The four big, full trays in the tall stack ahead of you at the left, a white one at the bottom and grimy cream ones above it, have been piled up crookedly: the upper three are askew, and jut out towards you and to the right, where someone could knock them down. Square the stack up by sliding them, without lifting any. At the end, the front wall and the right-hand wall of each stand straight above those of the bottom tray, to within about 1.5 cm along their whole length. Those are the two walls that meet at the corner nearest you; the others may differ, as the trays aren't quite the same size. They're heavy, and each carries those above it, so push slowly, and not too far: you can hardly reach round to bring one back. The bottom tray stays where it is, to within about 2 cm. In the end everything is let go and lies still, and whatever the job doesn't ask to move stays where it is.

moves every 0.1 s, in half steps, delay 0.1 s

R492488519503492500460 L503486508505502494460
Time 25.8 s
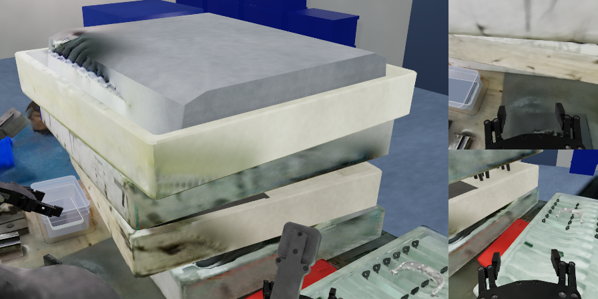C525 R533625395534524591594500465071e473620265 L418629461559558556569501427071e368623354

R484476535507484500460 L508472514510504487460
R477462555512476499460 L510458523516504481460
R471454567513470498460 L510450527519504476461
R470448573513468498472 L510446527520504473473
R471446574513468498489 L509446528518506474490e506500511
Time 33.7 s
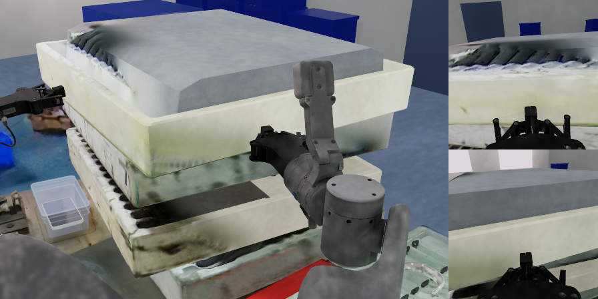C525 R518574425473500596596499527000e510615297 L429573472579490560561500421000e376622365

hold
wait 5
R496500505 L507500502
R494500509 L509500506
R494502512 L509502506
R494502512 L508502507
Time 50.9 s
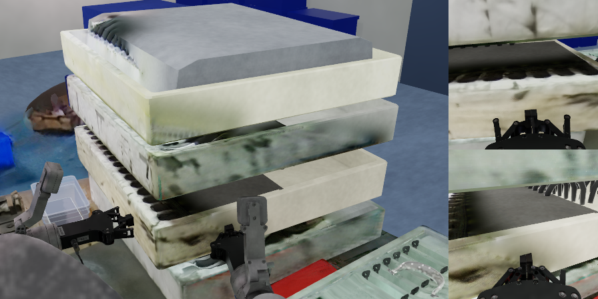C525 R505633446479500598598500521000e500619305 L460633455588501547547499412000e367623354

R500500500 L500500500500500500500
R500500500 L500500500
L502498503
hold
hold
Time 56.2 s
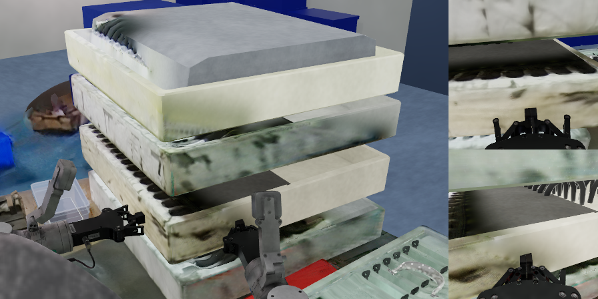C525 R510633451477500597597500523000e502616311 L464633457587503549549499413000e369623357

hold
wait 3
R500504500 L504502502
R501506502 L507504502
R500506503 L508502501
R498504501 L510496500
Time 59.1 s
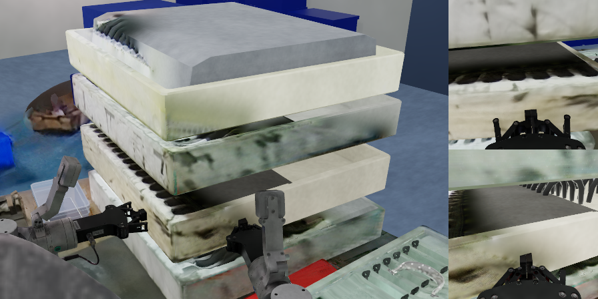C525 R511633452477500597597500523000e504615313 L466632459587503550550499413000e370623358

R501500502500498500500 L513494500e494498512
R502500503 L514494499
R502500503 L516494501
R502500503 L516494501
R502500503 L514492499
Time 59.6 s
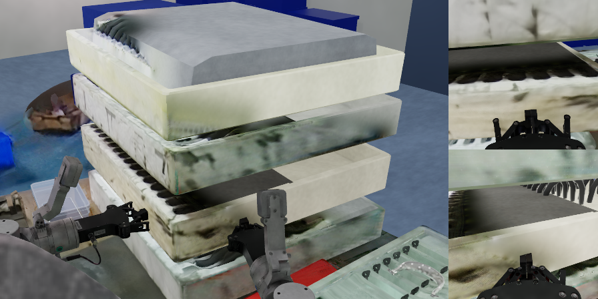C525 R512633453476500597597500524000e504614314 L467632459587502550550499413000e369623359

L514492499
R502500503 L516494501
R502500503 L516492501
R502500503 L516492501
R502500503 L516492501
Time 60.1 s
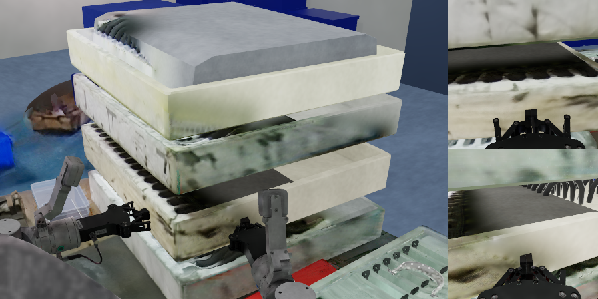C525 R512633453476500597597500524000e504614314 L467632460587503550550499413000e370623359

R502500503 L516492501
R500500500 L500500500
L500500500
L492502496
L495502496
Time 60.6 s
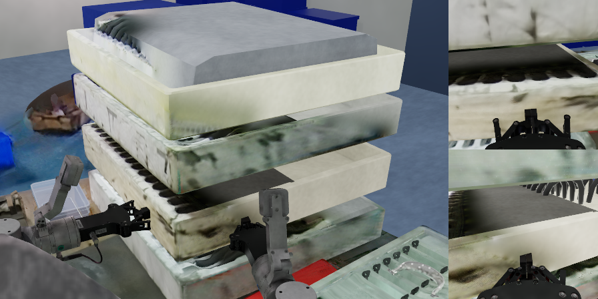C525 R513633453476500597597500524000e505614315 L467632459587502549549499413000e369623359

L496502498
hold
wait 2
R500504500 L501502502
R501506502 L505504504
R500506503 L505502504
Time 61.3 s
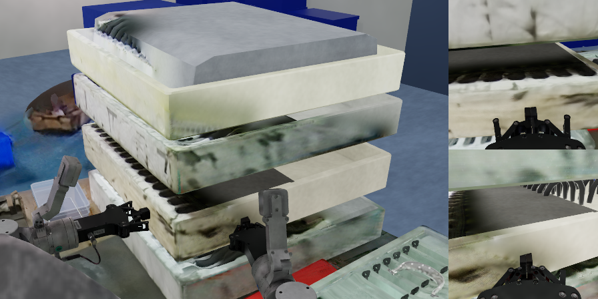C525 R512633453476499597597500524000e505614315 L466632460587502550550499413000e369623359

R500504503 L507496500
L507494500
R498502504 L507492500
R498502504 L507492500
R497502502 L507494500
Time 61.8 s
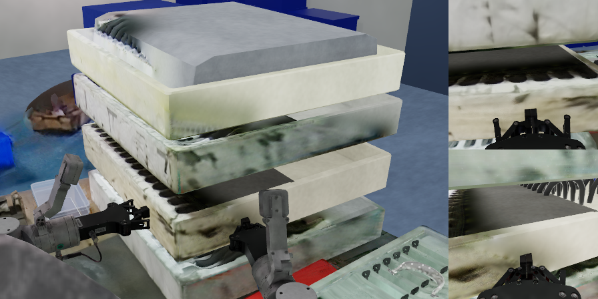C525 R512633453476499597597500524000e505614315 L467631460587502550550499413000e369623360

R498502504 L507496500
R498502504 L506498498
R501502504 L506500498
R501502504 L509500498
R501500504 L509498498
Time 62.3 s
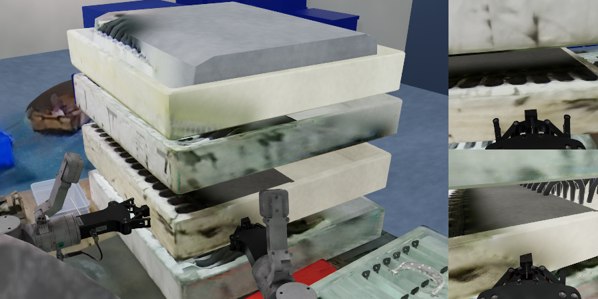C525 R513633453476499597597500524000e505614315 L467631460587502550550499413000e370623360

R501500504 L509498498
R501500504 L510498500
R504500505 L512498499
R504500505 L512498499
R504500505 L513498500
R504500505 L513498500
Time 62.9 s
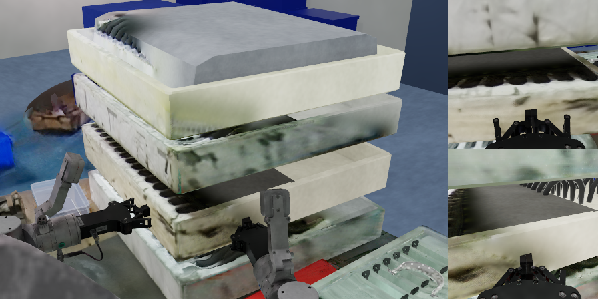C525 R513634454476500597597500524000e505613316 L468631460587502550550499413000e370623360

R502500503 L513498500
R502500503 L513498498
R504500502 L513498498
L513498498
L513498498
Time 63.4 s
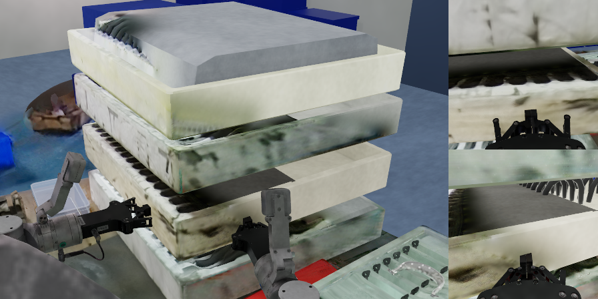C525 R513634454476500597597500524000e505613315 L468631461587502550550499413000e369623359

L513498498
L512498499
L512498499
L510498497
L510498497
L510498497
L510498497
L510498497
L510498497
L510498497
L510498497
R512492479500500500540 L490490483500500500540
R524484455500500500540 L467484470500500500540
R531486442500500500540 L448482467500500500540
R531496442499500498540 L448488471498500501540
R525498451499500498530 L456490475500500500529
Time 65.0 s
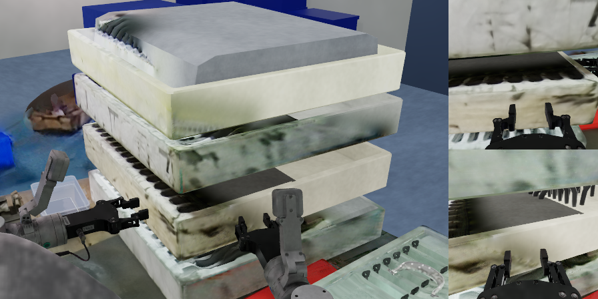C525 R518629445475499597597500525054e508614308 L460627455587502550550498413055e364622354

R523498460497500500517 L466492481501500502516
R519498468497500500505 L474494485
R515498474 L478494487
R510500477 L482496489
R510502480 L484498492
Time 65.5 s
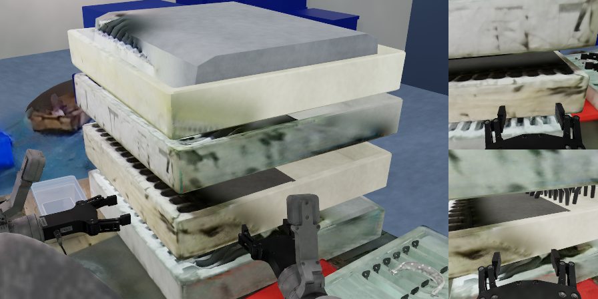C525 R522627439475499597597500525070e510615300 L454625451587502550550499413070e358621349

R510502483 L487498492
R509502486 L488498494
R508500487 L488498494
R509500486 L488498494
R508502487 L489498496
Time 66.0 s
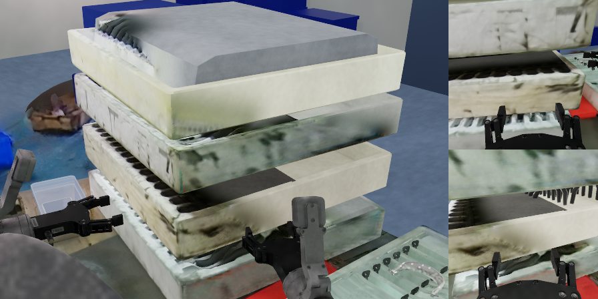C525 R523627436475499597597500525070e510615298 L451624449587502550550499413070e356621347

R506504491 L494498499
R504504495 Le506502495
R503504498 Le506502495
R503504498
R503502498
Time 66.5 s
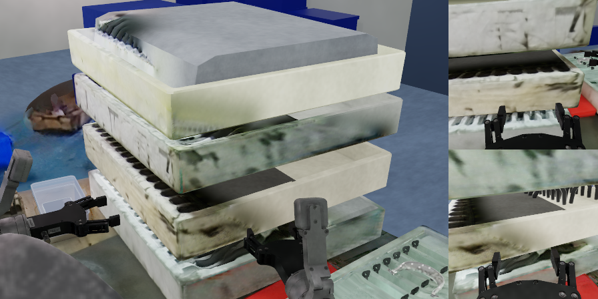C525 R523627435475500597597500525070e511615297 L450624449587502550550499413070e356621346

hold
hold
hold
hold
hold
